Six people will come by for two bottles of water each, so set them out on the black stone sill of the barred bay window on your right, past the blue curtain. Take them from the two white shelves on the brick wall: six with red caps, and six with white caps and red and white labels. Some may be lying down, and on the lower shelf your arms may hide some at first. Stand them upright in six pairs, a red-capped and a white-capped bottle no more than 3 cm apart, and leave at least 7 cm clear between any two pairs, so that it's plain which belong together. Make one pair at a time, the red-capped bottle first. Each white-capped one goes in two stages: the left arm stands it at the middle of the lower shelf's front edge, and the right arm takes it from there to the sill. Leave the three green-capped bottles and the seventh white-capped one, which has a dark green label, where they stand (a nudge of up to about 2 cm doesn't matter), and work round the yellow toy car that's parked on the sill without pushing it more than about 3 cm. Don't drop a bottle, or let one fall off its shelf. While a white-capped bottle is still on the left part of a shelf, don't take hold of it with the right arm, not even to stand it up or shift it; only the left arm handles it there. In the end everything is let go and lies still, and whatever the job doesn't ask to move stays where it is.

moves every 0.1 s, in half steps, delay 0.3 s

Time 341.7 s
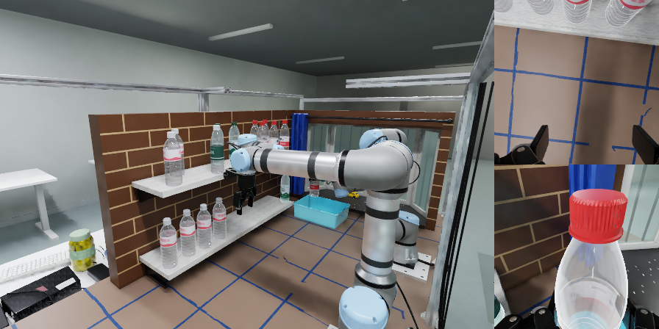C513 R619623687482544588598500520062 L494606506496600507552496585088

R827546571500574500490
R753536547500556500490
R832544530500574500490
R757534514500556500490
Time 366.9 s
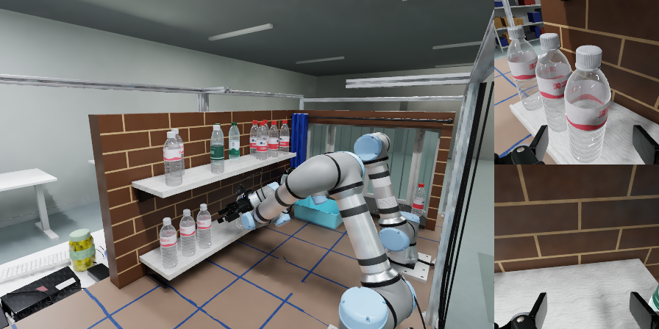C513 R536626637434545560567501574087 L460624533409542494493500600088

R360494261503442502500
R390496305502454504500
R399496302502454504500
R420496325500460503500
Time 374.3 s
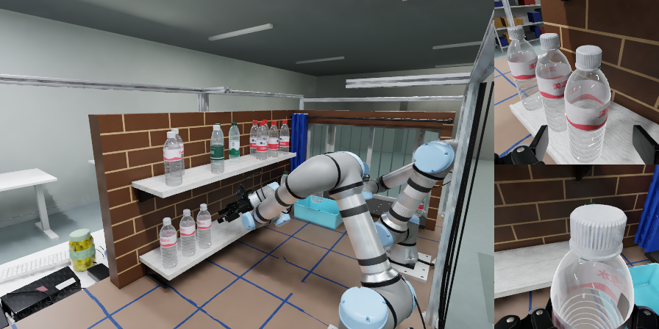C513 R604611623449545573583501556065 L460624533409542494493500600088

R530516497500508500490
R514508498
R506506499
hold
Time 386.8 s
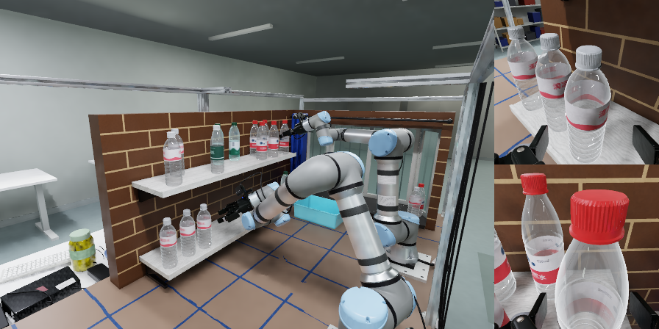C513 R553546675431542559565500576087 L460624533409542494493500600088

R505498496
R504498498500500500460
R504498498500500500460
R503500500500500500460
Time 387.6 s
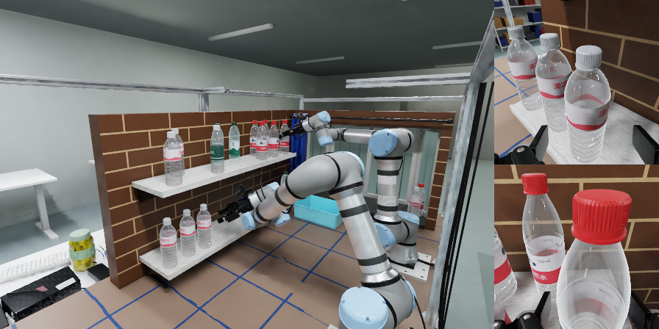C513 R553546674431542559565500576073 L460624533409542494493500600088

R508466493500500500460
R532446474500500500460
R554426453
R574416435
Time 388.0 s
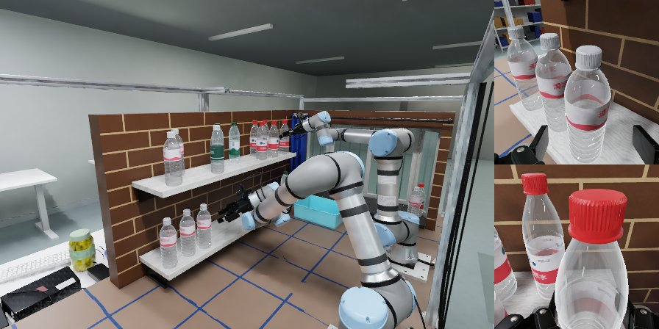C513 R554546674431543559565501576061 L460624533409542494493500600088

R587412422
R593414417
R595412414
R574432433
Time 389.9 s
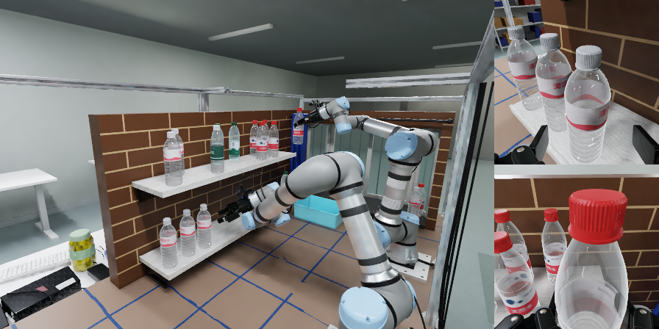C513 R573527660432542560566500575061 L460624533409542494493500600088

R624606670498540499490
R689646715498554499490
R652616665498542499490
R733662707498560499490
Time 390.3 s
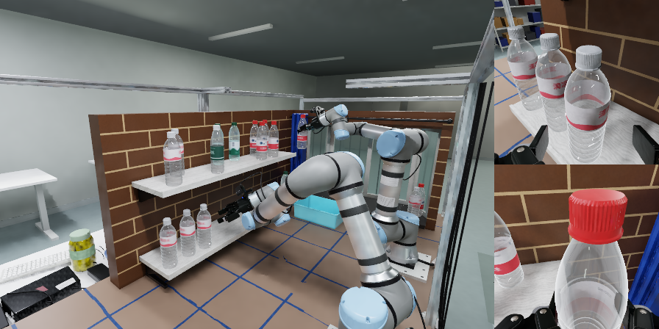C513 R589541686445543572579500561061 L460624533409542494493500600088

R688630657498548499490
R647600615498536499490
R722642640497552500490
R678612605497540500490
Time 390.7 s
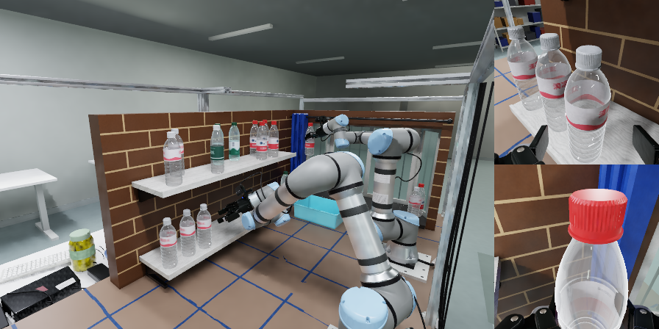C513 R610557709462544581590500543061 L460624533409542494493500600088

R789672637497562500490
R735640602500550500490
R683608575500540500490
R762648572500554500490
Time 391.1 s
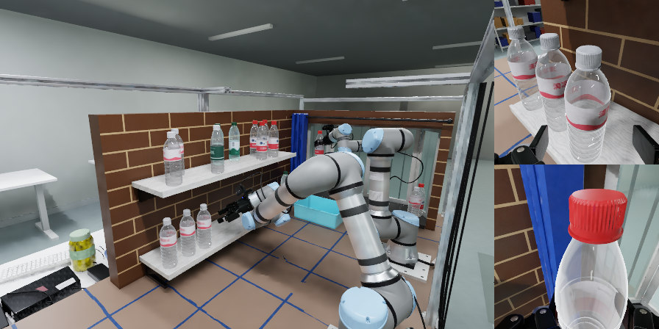C513 R633571724477545587597500526061 L460624533409542494493500600088

R708618551500544500490
R819674545500564500490
R756640529500552500490
R696608517500540500490
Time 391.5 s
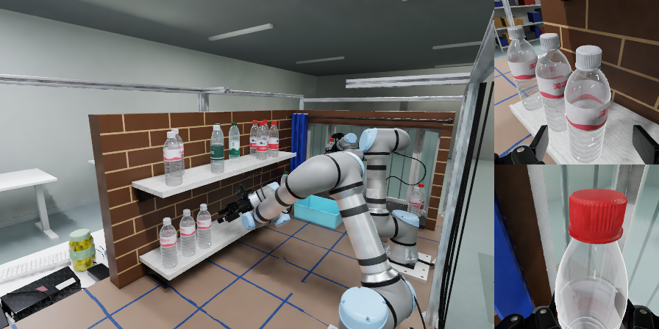C513 R662587734496544589600500505061 L460624533409542494493500600088

R762640494500554500490
R704610488500542500490
R794656457500560500490
R733624460500548500490
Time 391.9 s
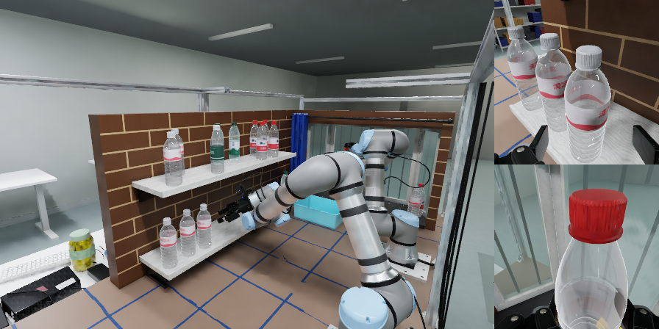C513 R691602738514544589599500484061 L460624533409542494493500600088

R789654424500562500490
R719618435500548500490
R755636399503558500490
R689602418503542500490
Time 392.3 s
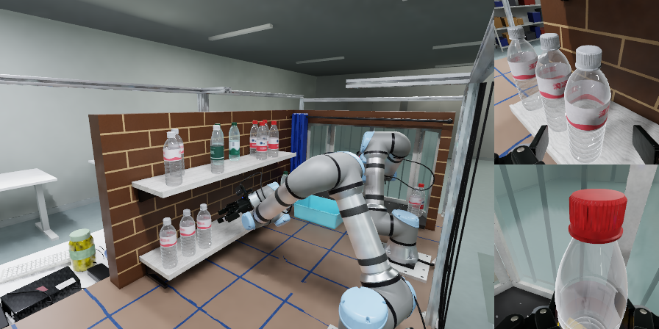C513 R722618734533544583593500463061 L460624533409542494493500600088

R710614389503550500490
R708616375503550500490
R664592394501540498490
R646584396500538500490
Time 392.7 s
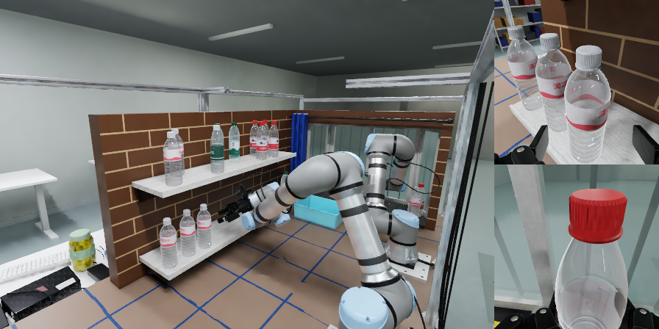C513 R750633724550543575583500444061 L460624533409542494493500600088

R607564417500528500490
R572544442500520500490
R546530461500512500490
R524518478500508500490
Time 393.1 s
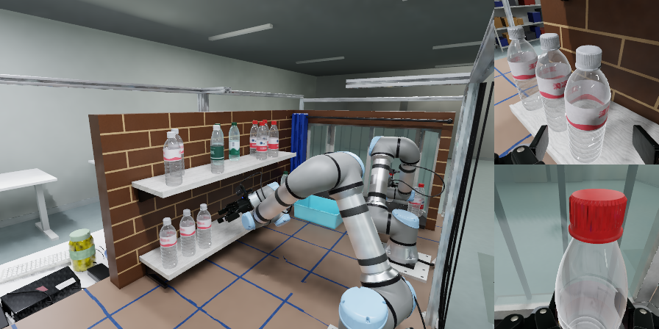C513 R770644712563542565572500431061 L460624533409542494493500600088

R511510488
R505508494
R502506497
R501504498
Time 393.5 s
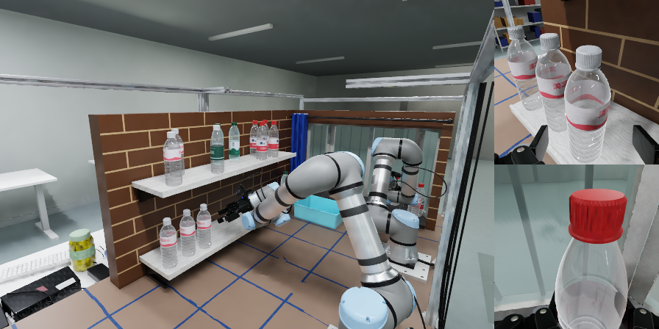C513 R775647707566542562569500427061 L460624533409542494493500600088

hold
hold
hold
hold
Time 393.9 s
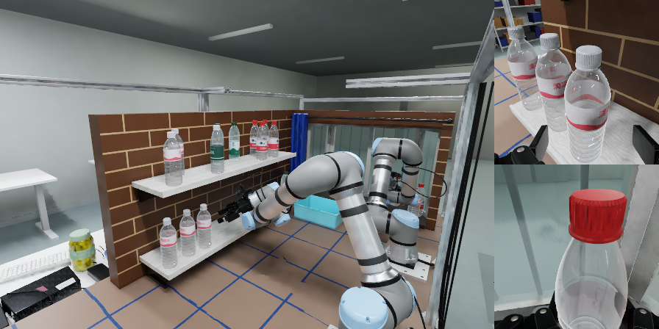C513 R776647707566542562568500427061 L460624533409542494493500600088

R497506500
R497510500
R497514500
R497514500
R499510502
R499506502
R497506500500498500527
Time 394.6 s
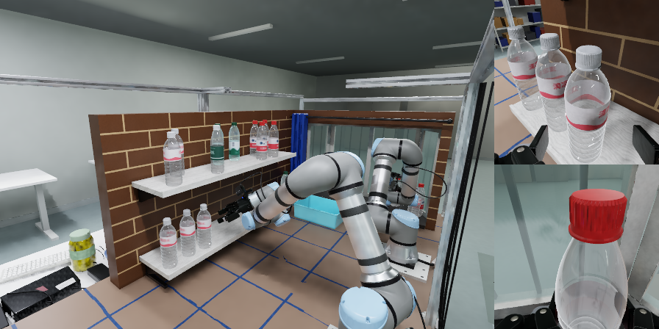C513 R776649707567542561568500427061 L460624533409542494493500600088

R497506500500498500527
R497506500499498502527
R497506500499500502527
R470480473499500502527
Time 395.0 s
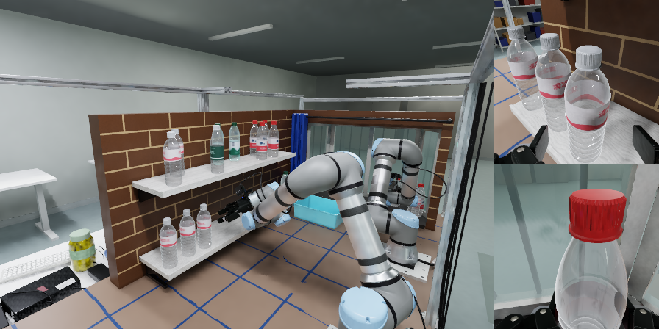C513 R776648707567542562568500427061 L460624533409542494493500600088

R443452446500500500514
R416424421
R398406406
R388398396
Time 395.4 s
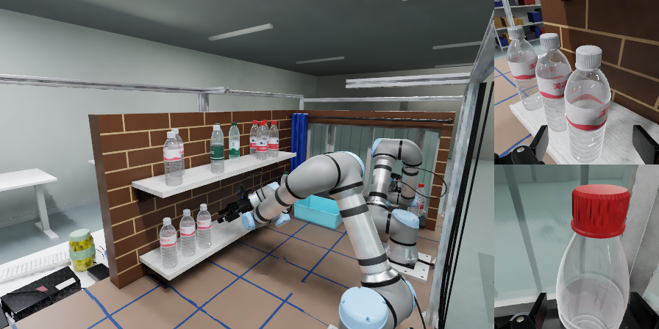C513 R774648705566542562568500427087 L460624533409542494493500600088

R411422418
R410420417
R408418413
R399410404
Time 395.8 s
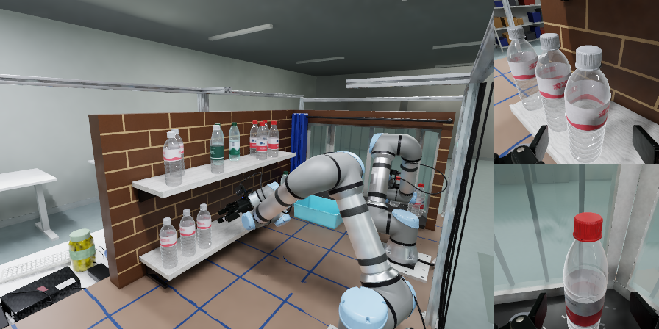C513 R764638696566542562568500427087 L460624533409542494493500600088

R390402397
R413424419
R411422418
R436444441
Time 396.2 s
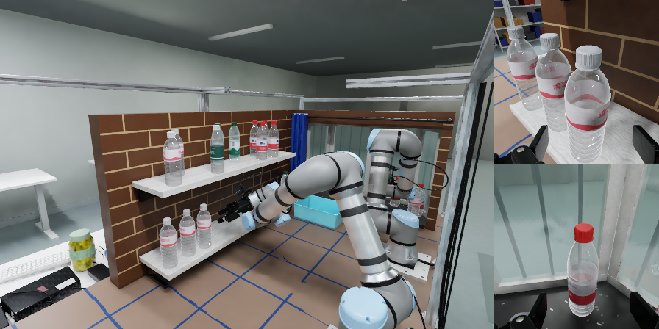C513 R751627684566542562568500427087 L460624533409542494493500600088

R456462458
R473478476
R485488487
R492494494
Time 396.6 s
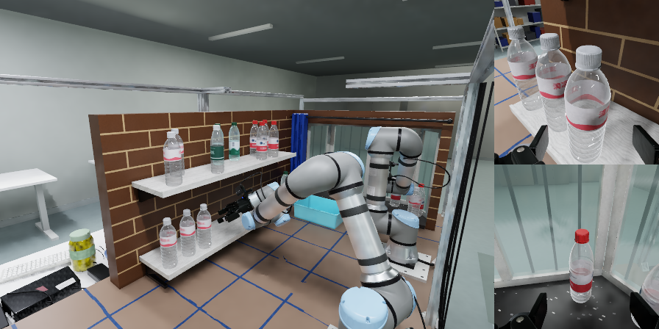C513 R742618675566542562568500427087 L460624533409542494493500600088

R495496496
hold
hold
hold
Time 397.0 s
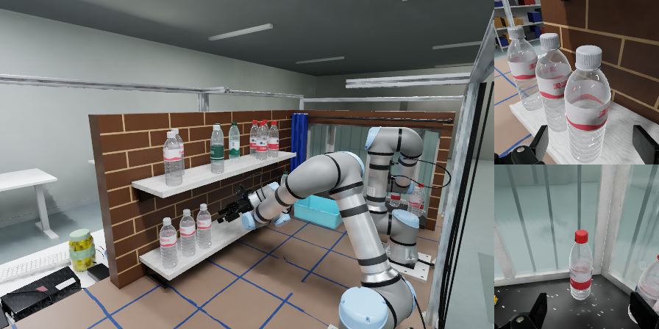C513 R740617673566542562568500427087 L460624533409542494493500600088

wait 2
L461518499
L389552496
L353570491
L370562492
L406546493
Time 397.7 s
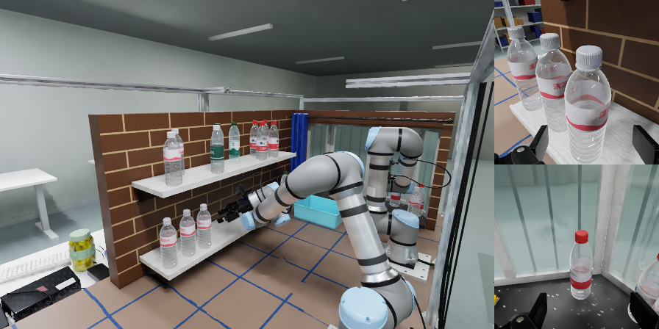C513 R740617673566542562568500427087 L457625533409542494493500600088

L445528494
L472514497
L487508498
L494504501
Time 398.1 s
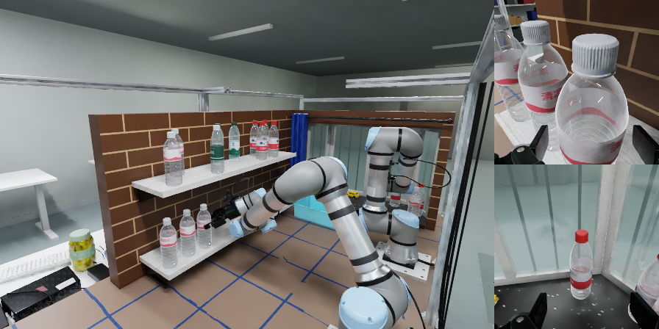C513 R740617673566542562568500427087 L443632532409542494493500600088

hold
hold
hold
hold
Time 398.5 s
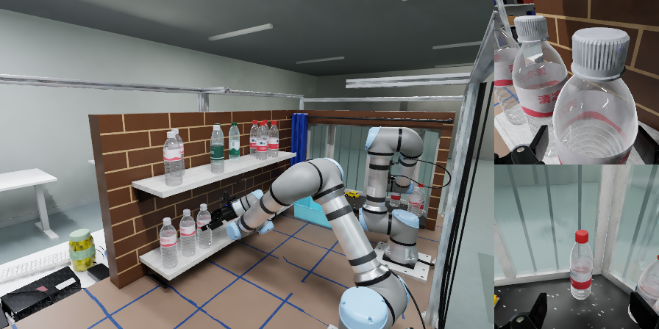C513 R740617673566542562568500427087 L441633532409542494493500600088

hold
L501498498500500500460
L501500498500500500460
L501498498500500500460
hold
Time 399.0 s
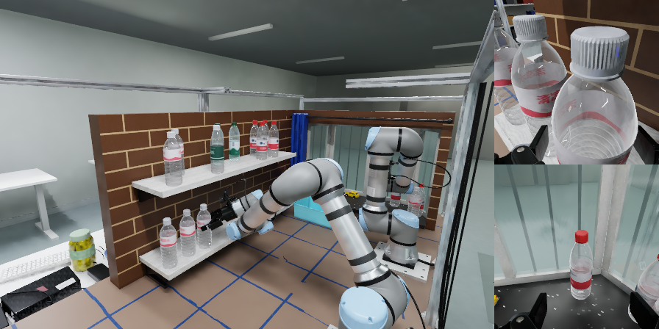C513 R740617673566542562568500427087 L441633532409542494493500600088

L501498498500500500460
L500498500500500500460
L506480499500500500460
L512462501500500500460
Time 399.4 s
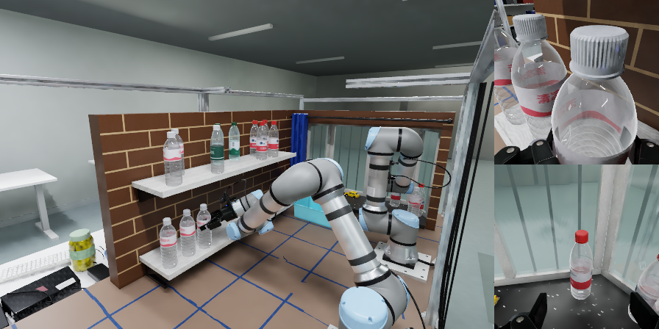C513 R740617673566542562568500427087 L441633532409542494493500600066

L523462502
L533468502
L540480502
L545488503
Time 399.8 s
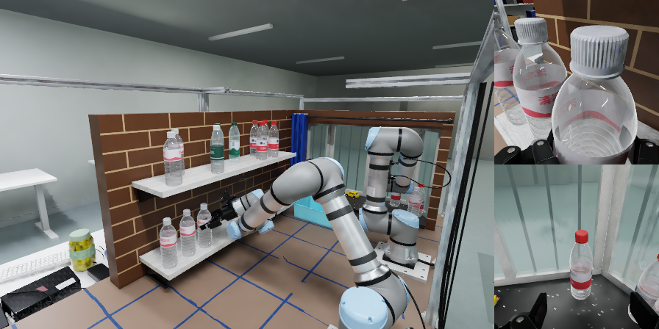C513 R740617673566542562568500427087 L442631532410542494494500600066

L546494504
L548496503
L538496503
L556476504
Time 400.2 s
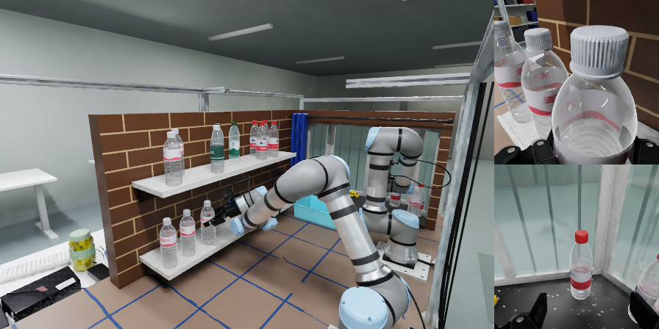C513 R740617673566542562568500427087 L447629532410542494494500600066

L578456505
L598438508
L614426507
L621420507
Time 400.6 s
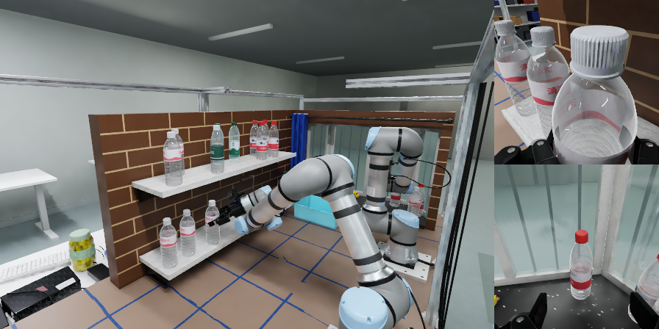C513 R740617673566542562568500427087 L453628533410542494494500600066

L626418508
L595436505
L565456503
L536474502
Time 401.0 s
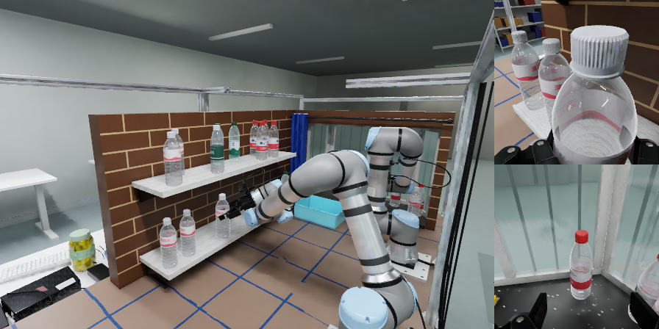C513 R740617673566542562568500427087 L466619534410542494494500600066

L517486500
L507492500
L504496501
hold
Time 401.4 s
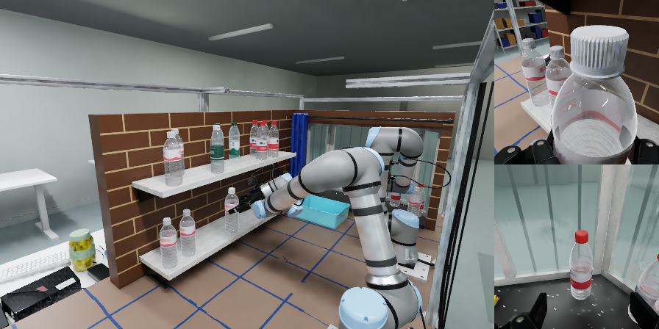C513 R740617673566542562568500427087 L474614534410542494494500600066

hold
hold
hold
hold
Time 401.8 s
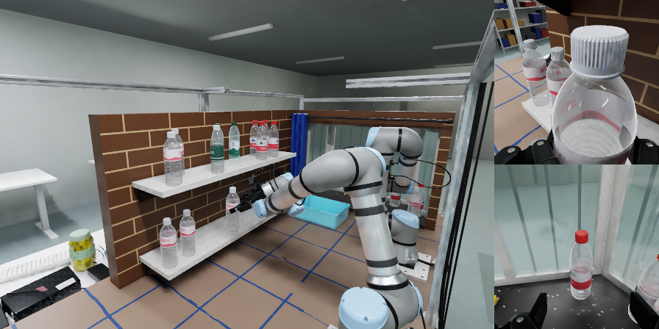C513 R740617673566542562568500427087 L475613534409542494493500600066

L497506508501504498490
L496516529502512494490
L497534562501526488490
L498552600502542484490
L504562640501560481490
L512566673502574484490
L523560695502588487490
L535550706504596495490
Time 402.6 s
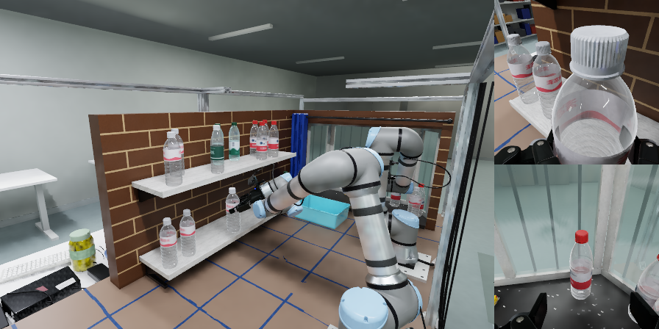C513 R740617673566542562568500427087 L475617542412547505505499600066

L546534705505600504490
L556520692506598512490
L559506667507590518490
L557498636507576520490
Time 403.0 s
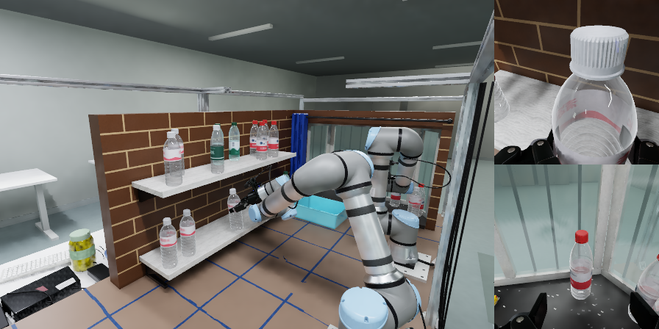C513 R740617673566542562568500427087 L477624566422551536541497591066

L544496599507558518490
L531496562503538512490
L518498536502522507490
L509500519502512504490
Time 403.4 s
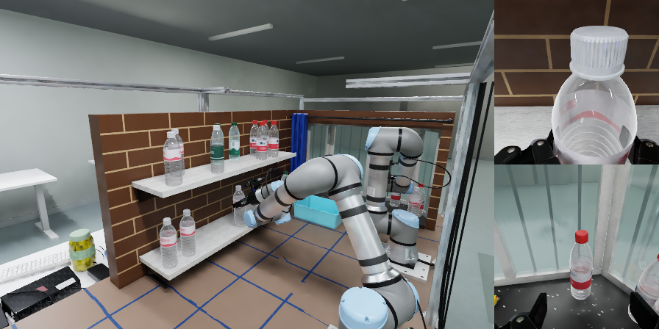C513 R740617673566542562568500427087 L484625585437545564570498571066

L503500510502506501490
L501502506
hold
hold
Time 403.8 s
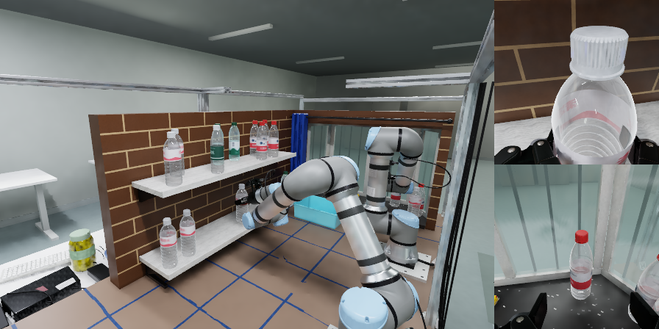C513 R740617673566542562568500427087 L486625589442542570577500564066

hold
hold
L500512500
L500524500
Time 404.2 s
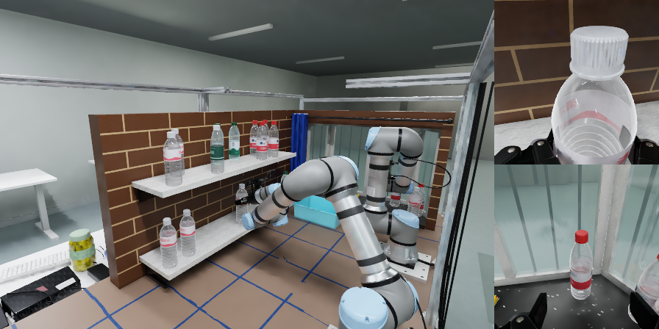C513 R740617673566542562568500427087 L486625590442542570577499564066

L500534500
L501544498
L501548498
L501542498
L501534498
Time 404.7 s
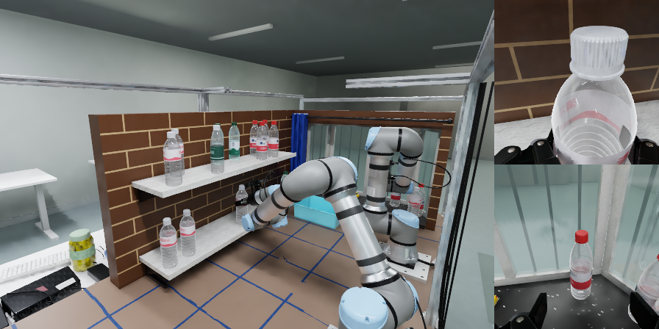C513 R740617673566542562568500427087 L486628590442541570577499564066

L501526498
L501518498
L501512498
L501506498498500499523
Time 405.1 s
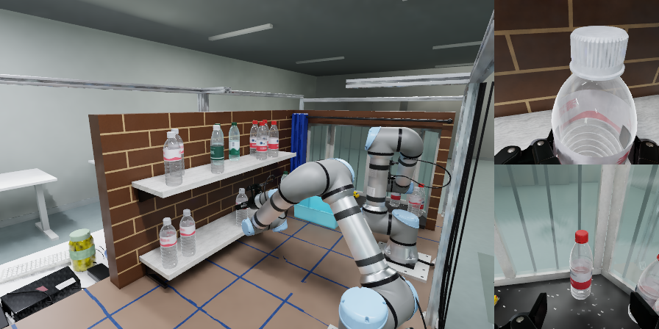C513 R740617673566542562568500427087 L486632590442541570577499564066

L501504498498500499523
L501504498497500500523
L501504498497500500523
L525478469500500500521
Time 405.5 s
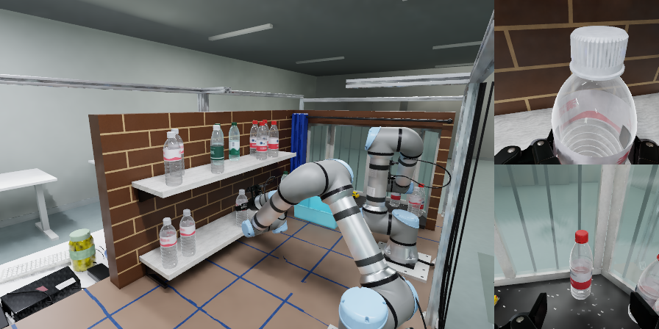C513 R740617673566542562568500427087 L486633590442541570577499564066

L549450439500500500506
L573422414
L586404397
L570422415
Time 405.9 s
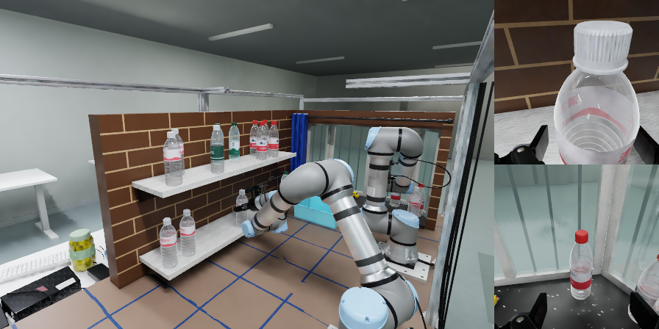C513 R740617673566542562568500427087 L488633588442542570577500564088

L549446439
L529468467
L515482483
L508490493
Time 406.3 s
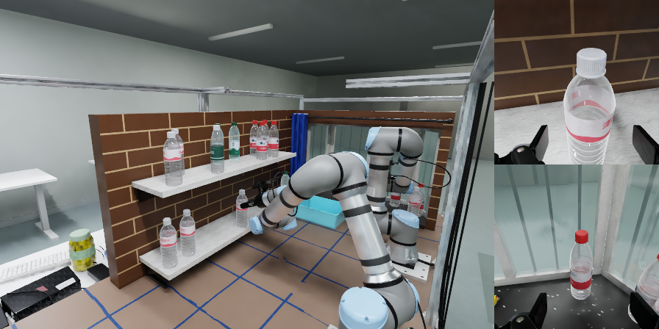C513 R740617673566542562568500427087 L497623577442542570577500564088

L502494497
hold
hold
L498500503
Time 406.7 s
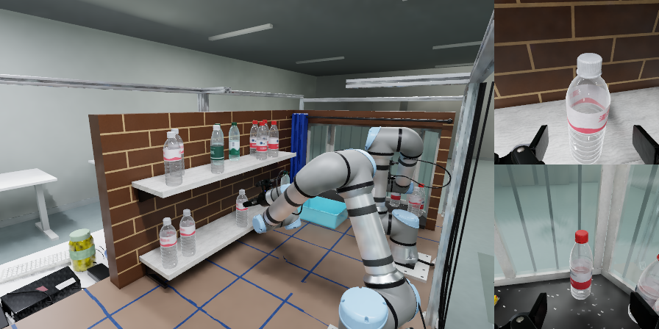C513 R740617673566542562568500427087 L499621575442542570577500564088

L498500503
L498502503
L498502503
L499504502
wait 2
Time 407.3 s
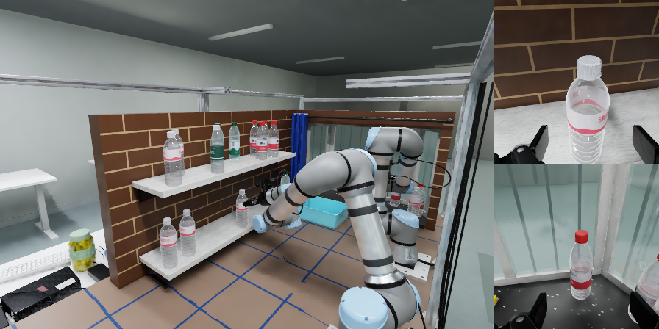C513 R740617673566542562568500427087 L499621575442542570577500564088

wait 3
L479500485500496500500
L424504445500490500500
L350508380500480500500
L278510308500468500500
L309506328500472500500
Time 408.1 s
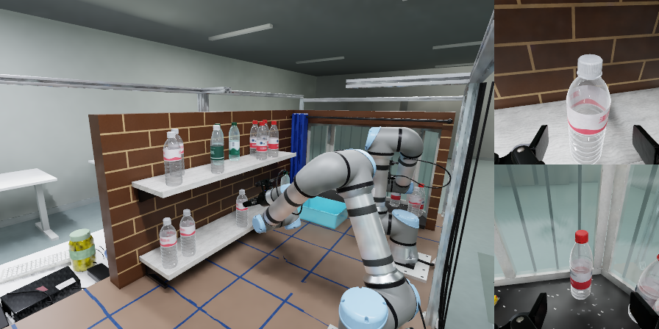C513 R740617673566542562568500427087 L497621574442542570577500564088

L284508277500466500500
L345506329500474500500
L328508285500468500500
L373506335500476500500
